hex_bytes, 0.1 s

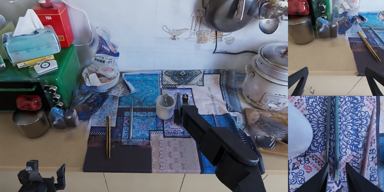R 196 852 673, 3 91 42, 100 -1 -5, 29. L -338 747 375, 2 35 93, 100 -2 -1, 99. Camera 872, 0 71 70, 100 -1 0

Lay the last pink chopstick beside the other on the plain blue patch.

76886477B7EB7EC833AFF80080080080080080001C
